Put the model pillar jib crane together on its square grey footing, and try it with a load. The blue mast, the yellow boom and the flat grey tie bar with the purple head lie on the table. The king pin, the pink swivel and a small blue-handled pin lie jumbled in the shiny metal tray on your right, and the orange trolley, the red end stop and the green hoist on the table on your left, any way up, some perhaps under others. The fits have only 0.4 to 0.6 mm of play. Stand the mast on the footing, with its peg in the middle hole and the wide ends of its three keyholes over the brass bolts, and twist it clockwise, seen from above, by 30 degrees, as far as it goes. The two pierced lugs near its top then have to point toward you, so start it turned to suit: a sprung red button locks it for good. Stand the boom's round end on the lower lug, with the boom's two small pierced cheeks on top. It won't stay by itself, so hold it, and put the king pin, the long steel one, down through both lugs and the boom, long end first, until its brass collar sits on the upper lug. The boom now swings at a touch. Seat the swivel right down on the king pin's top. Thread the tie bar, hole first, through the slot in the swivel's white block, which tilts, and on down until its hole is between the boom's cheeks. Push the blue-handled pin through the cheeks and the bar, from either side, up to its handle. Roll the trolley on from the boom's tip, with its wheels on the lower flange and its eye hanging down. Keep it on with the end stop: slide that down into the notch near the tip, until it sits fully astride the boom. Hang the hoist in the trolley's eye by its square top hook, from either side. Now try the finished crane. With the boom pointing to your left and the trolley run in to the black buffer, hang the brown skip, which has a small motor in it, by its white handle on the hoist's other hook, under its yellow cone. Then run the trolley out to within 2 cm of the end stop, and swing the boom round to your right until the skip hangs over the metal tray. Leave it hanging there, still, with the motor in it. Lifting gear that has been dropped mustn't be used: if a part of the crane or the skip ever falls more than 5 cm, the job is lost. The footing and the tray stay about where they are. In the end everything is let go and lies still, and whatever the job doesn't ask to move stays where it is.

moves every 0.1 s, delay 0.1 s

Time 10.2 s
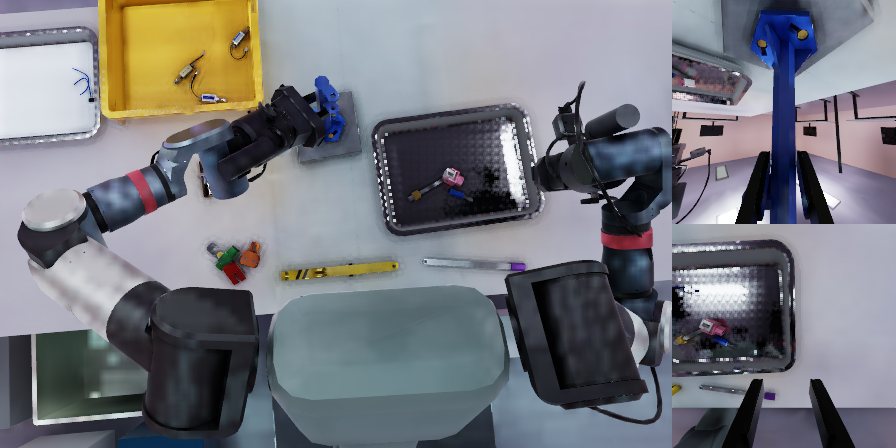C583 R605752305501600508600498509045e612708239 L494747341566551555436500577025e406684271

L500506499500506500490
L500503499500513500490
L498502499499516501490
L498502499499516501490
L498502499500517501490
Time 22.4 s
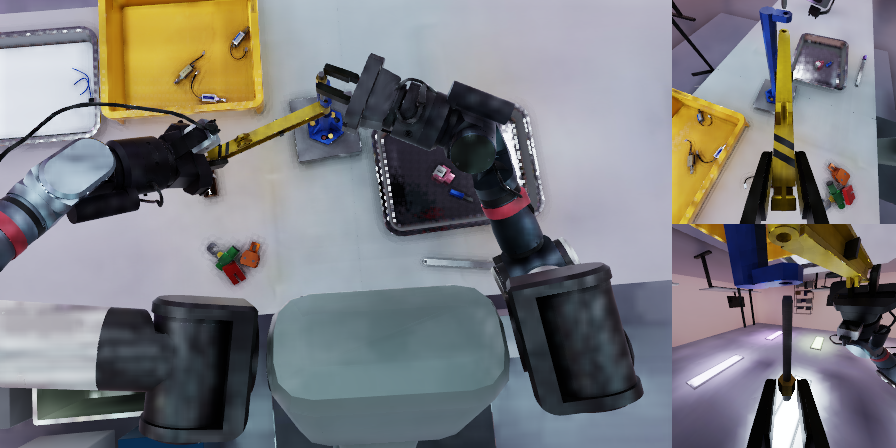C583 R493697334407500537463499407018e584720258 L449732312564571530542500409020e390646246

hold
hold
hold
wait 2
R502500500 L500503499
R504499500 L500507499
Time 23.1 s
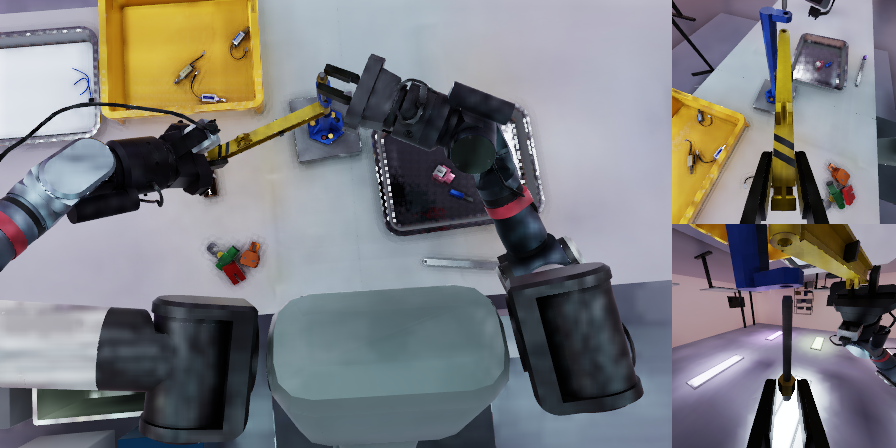C583 R493697333407499537463499407018e585720259 L449733312564571530542500409020e390646246

R503500500 L500508498
R502503500 L500507499
R501503499 L499505499
R501502500e506498501 L499502500
Re505498502
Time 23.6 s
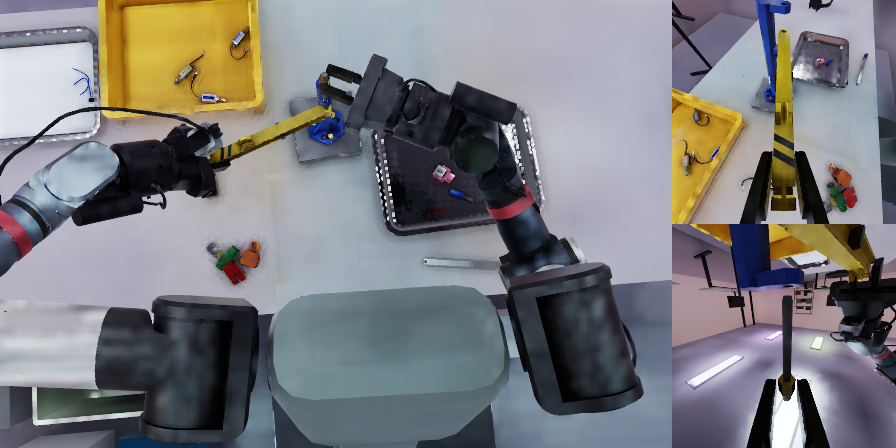C583 R494697334407499537463500407018e586720258 L449735311564571530542500409020e390648246

hold
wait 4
R500501499
R500502499
R500503499
R500503500
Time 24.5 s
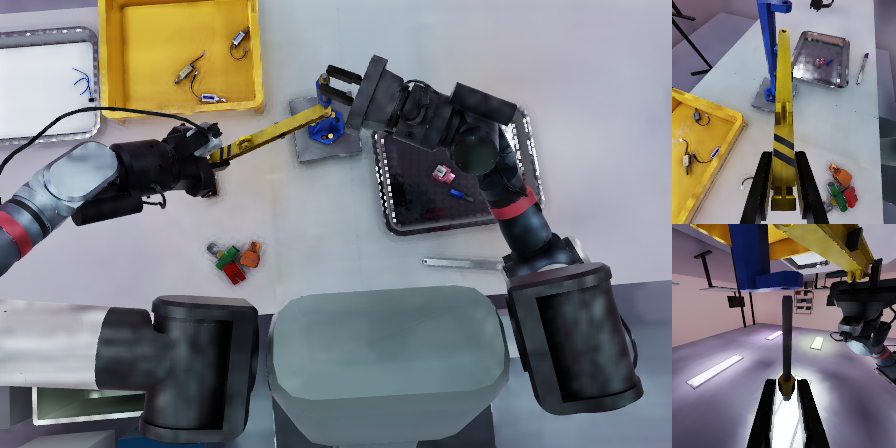C583 R493698333407499537463500407018e587719259 L449735311564571530542500409020e390648246

R500503500
R500503500
R500503500
R500503500e505498501
R500504500e505498500
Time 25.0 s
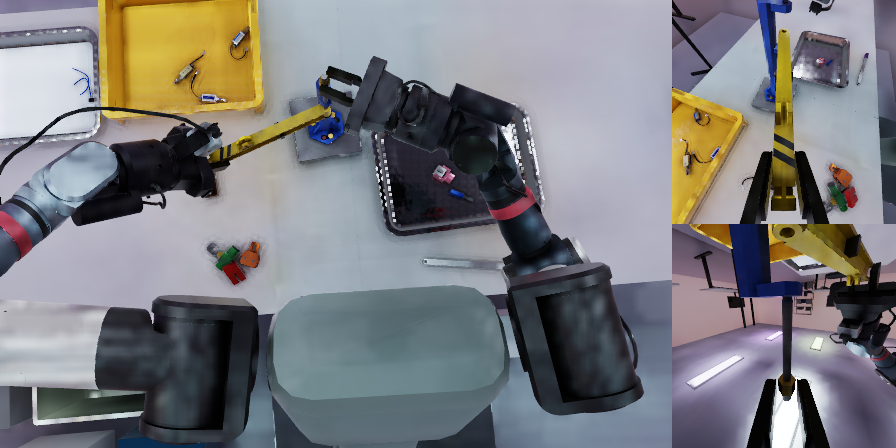C583 R493699333407499537463499407018e587719258 L449735311564571530542500409020e390648246

R501507500
R500505500
R500503500
hold
hold
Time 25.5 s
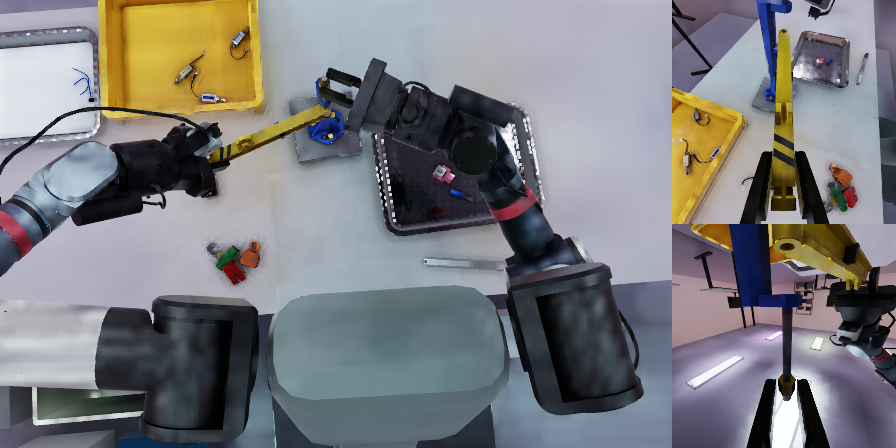C583 R493701333407500537463500407018e588719258 L449735311564571530542500409020e390648246

hold
R500506500
R500511500
R500515500
R500515500
R500516500
R500516500
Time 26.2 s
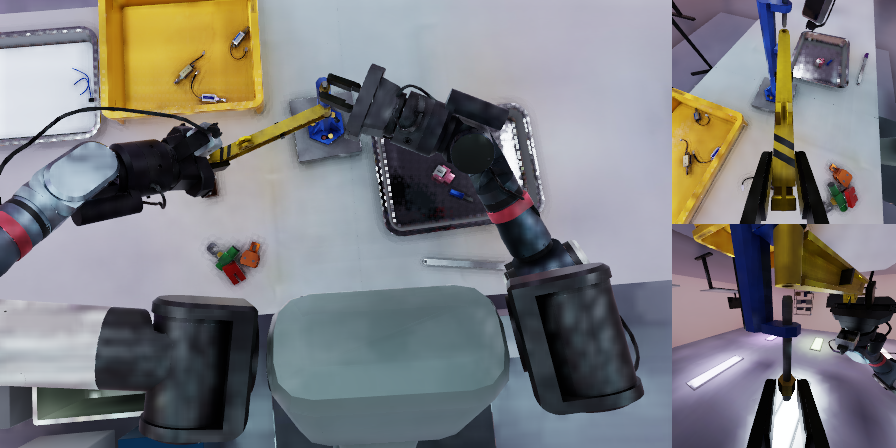C583 R493707333407500537463500407018e587720256 L449735311564571530542500409020e390648246

R500516500
R500516500
R500516500
R500517500
R500514500e502499500
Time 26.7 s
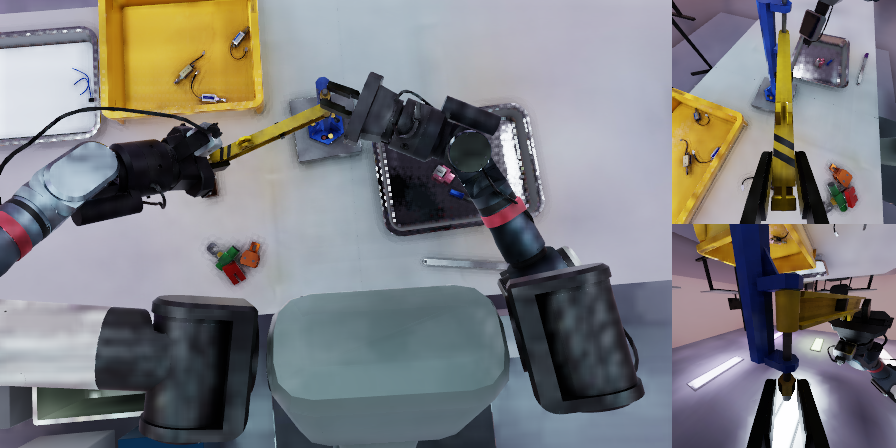C583 R493716333407500537463500407018e586721254 L449735311564571530542500409020e390648246

R500510500e504499501
R500507500
R500503500
hold
hold
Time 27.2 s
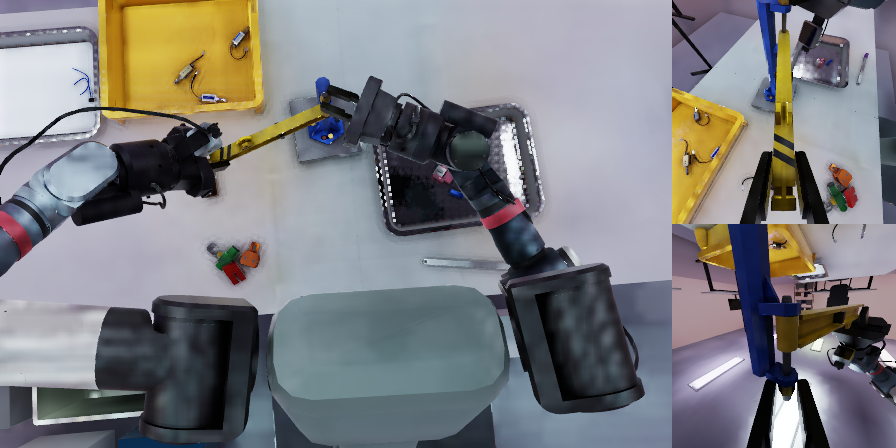C583 R493718333407499537463499407018e586721254 L449735311564571530542500409020e390648246

R500501500500500500514
R500501500500500500511
R500501500500500500509
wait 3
R510500496
R519500493
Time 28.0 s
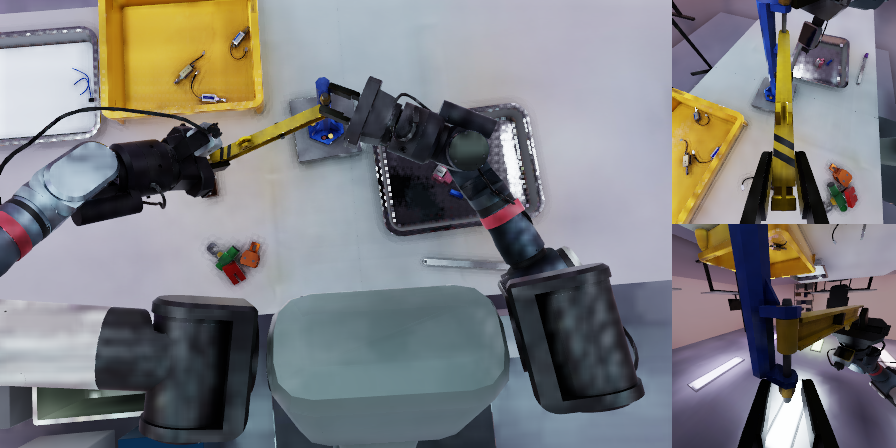C583 R495718332407499537463499407028e591718254 L449735311564571530542500409020e390648246

R531511491496499491500
R536521489491497482500
R542533489487495472500
R544541487484493466500
R547541489484493463505
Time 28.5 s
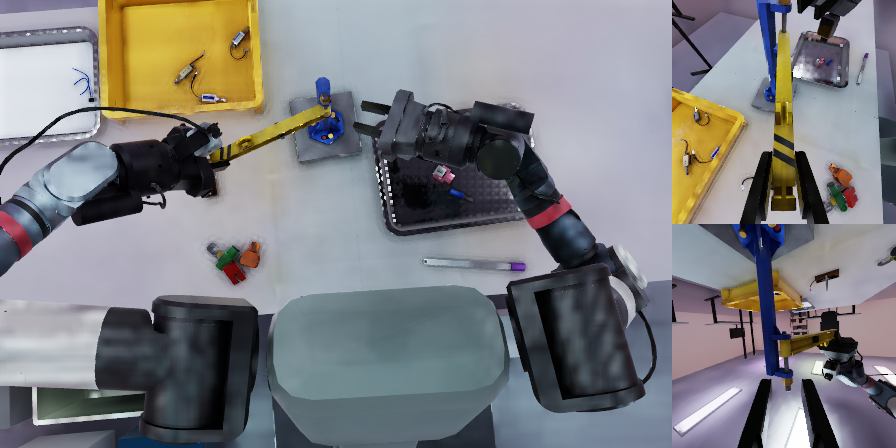C583 R516734326414546524468491406029e607708260 L449735311564571530542500409020e390648246

R547541489484493462505
R547540490484494462506
R547539490484495462500
R547539491484495462505e485489537
R547538491485495462500e476496535
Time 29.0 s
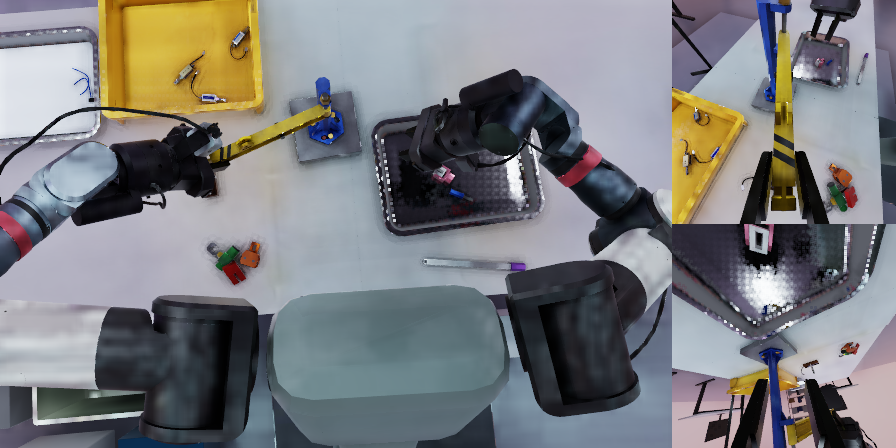C583 R539754319459591497468482407036e611697276 L449735311564571530542500409020e390648246

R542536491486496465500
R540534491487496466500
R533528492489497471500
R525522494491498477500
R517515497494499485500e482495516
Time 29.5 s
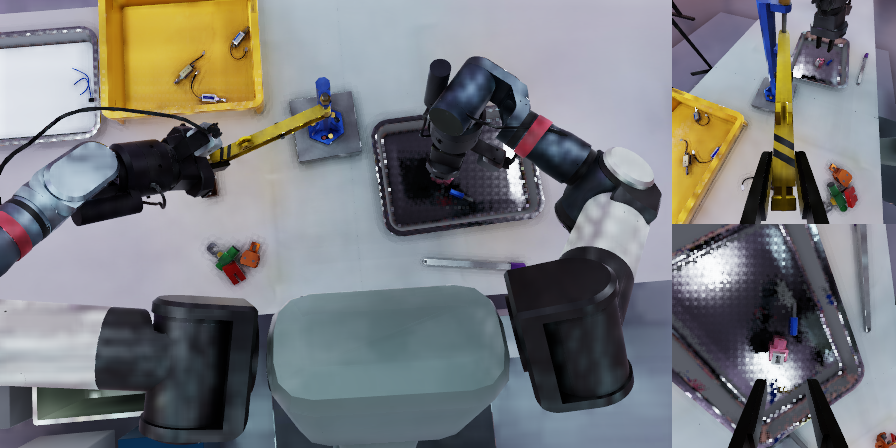C583 R559771314514595473462480409038e599697288 L449735311564571530542500409020e390648246

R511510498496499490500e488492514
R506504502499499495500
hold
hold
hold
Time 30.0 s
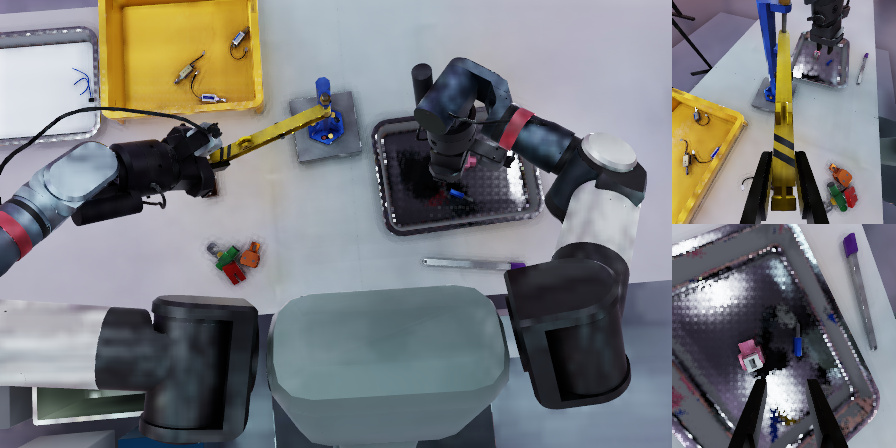C583 R562773313522593470462480410038e594695292 L449735311564571530542500409020e390648246

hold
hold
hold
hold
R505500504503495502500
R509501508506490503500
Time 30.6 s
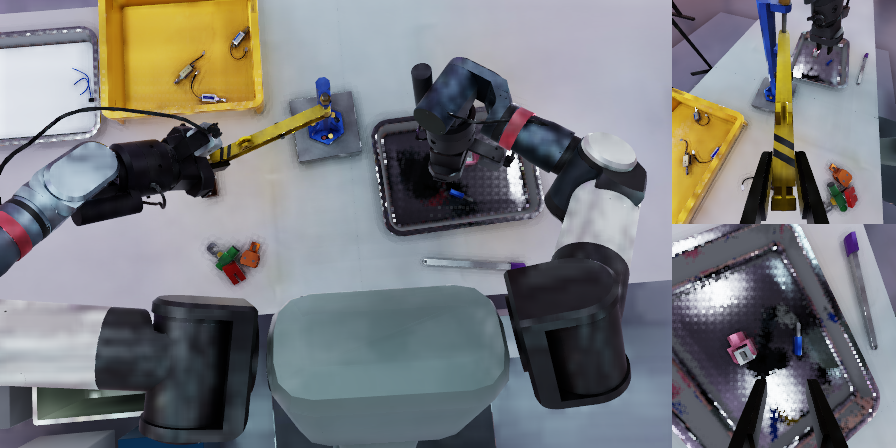C583 R562773315521594475467482407038e597694291 L449735311564571530542500409020e390648246

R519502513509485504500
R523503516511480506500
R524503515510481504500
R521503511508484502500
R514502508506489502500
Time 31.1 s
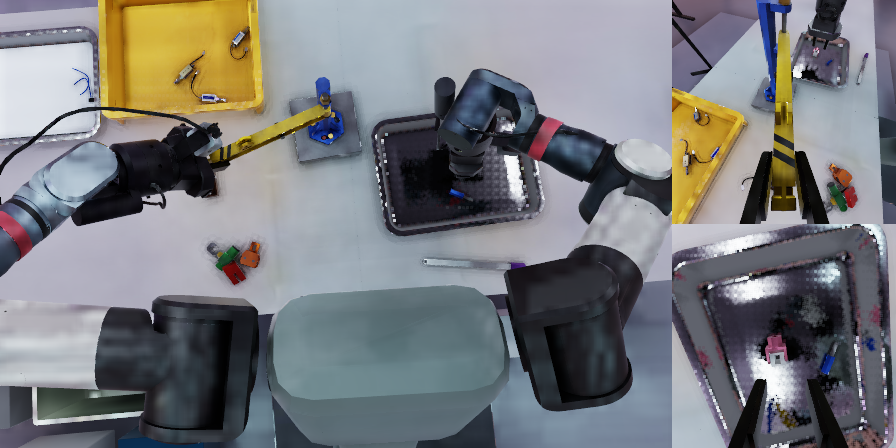C583 R570774322518598497499497400038e606691288 L449735311564571530542500409020e390648246

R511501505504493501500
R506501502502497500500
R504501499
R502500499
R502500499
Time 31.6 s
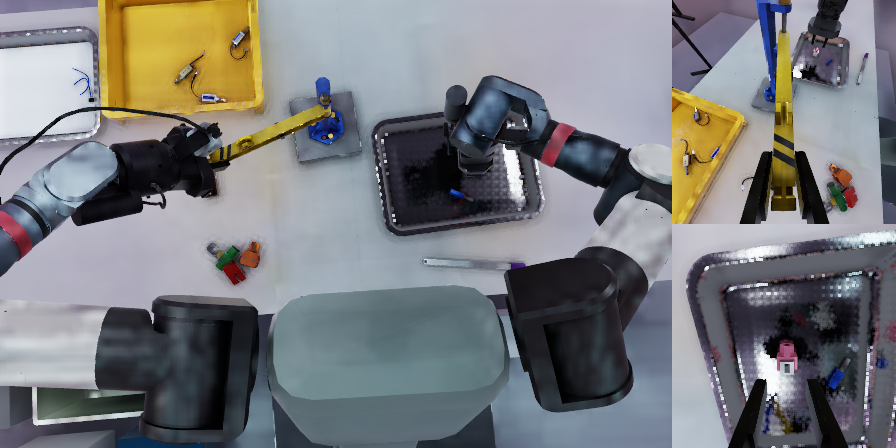C583 R572774323517599501503500400038e609689286 L449735311564571530542500409020e390648246

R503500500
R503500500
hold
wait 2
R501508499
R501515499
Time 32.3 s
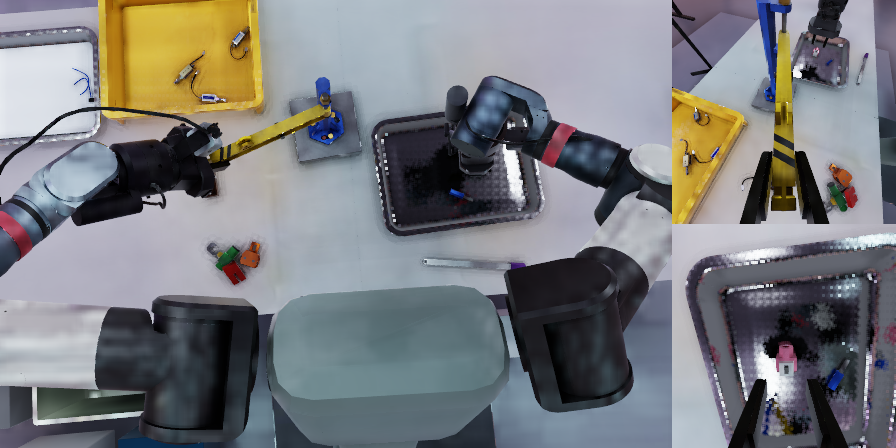C583 R573776323518598501503501400038e609690286 L449735311564571530542500409020e390648246

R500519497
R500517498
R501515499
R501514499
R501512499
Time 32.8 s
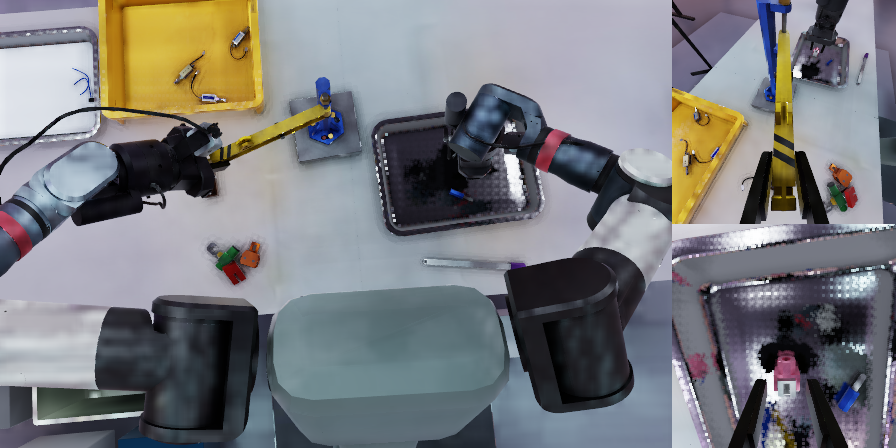C583 R574783323518598501503501400038e608693285 L449735311564571530542500409020e390648246

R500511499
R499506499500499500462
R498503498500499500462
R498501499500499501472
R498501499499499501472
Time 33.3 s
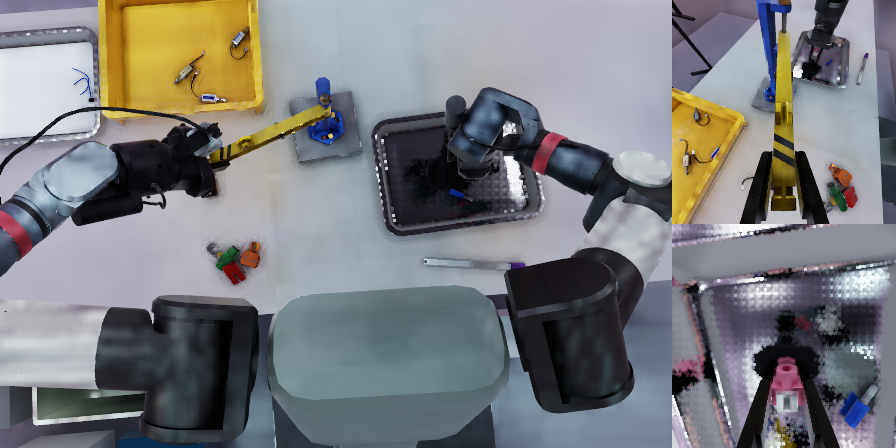C583 R574786323518598501504500400029e607694285 L449735311564571530542500409020e390648246

R498501499499500500472
R498501499
R499501499
hold
R499501499
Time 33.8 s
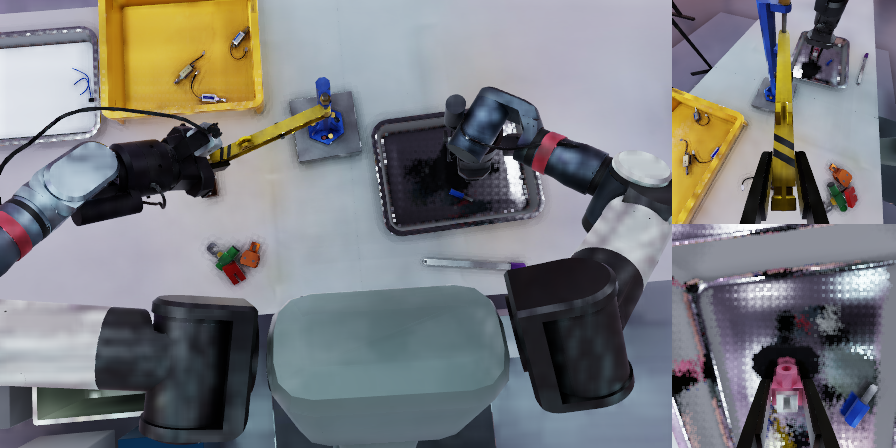C583 R574786323518598501503500400029e607693285 L449735311564571530542500409020e390648246

R499501499
R499501499
R499501499
R499501499
R499501499
R499501499
R499501499
R499501499
R499501499
R498490499
R498480499
R490468503499498506490
R481462505497497511490
R468458507494496517490
R458457508491495521490
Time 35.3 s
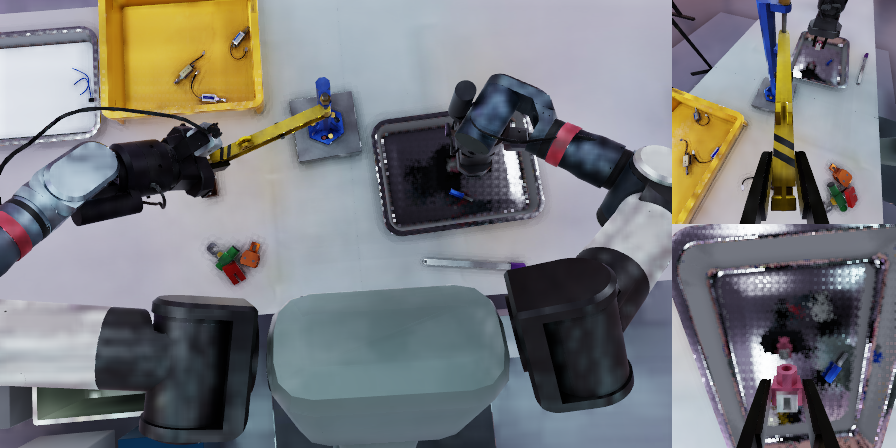C583 R566771322503600494508494401029e610688286 L449735311564571530542500409020e390648246

R454455510492495524490e496496506
R454455509492495524490e493501506
R452456506491495525490
R451455507492495525490
R451454508493496526490
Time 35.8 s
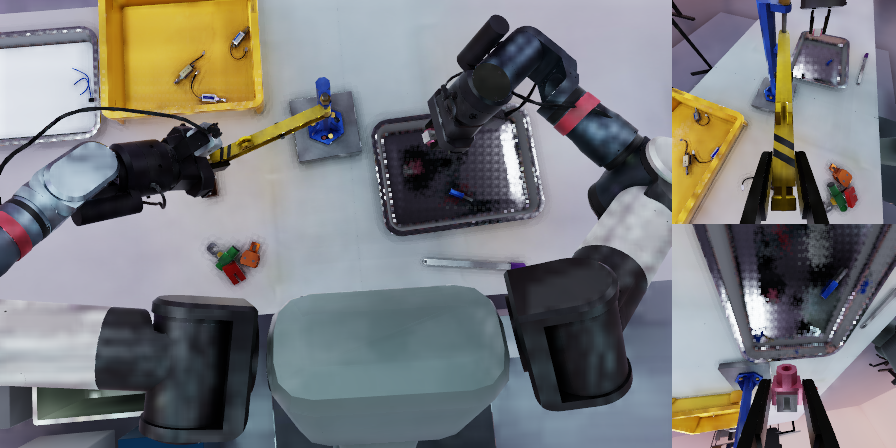C583 R542749325461589477522484404029e606687290 L449735311564571530542500409020e390648246

R451454507494495526490
R451454507494496526490
R451454506494496526490
R452454506495497527490
R451453506495497527490
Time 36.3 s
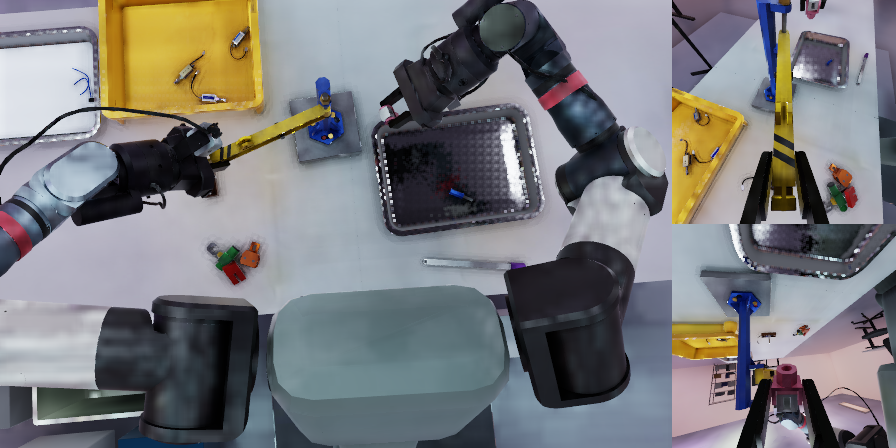C583 R517726328427559464536488407029e595690295 L449735311564571530542500409020e390648246

R453455505496498526490
R454456505496498525490e465510506
R462463505497499522490e467508505
R468467503497499519490
R479483503498499512490
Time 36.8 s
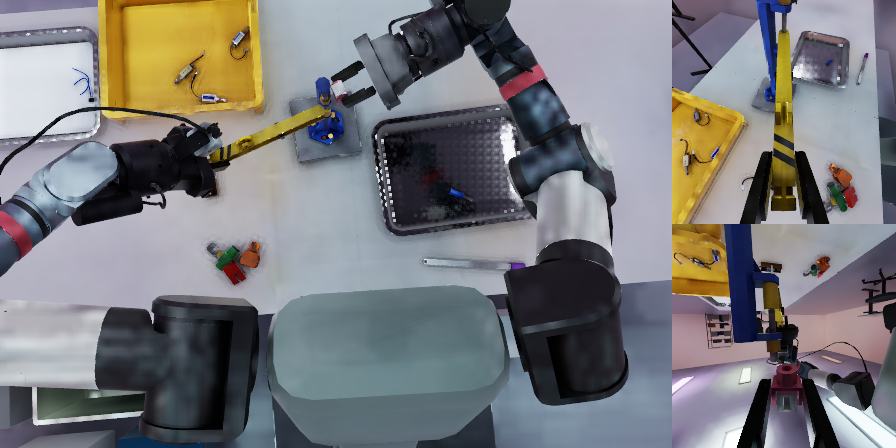C583 R496706331411521459541498409029e581694298 L449735311564571530542500409020e390648246

R486496502499499508490
R493503500500500504490
R497503500
R500503500
R500502500
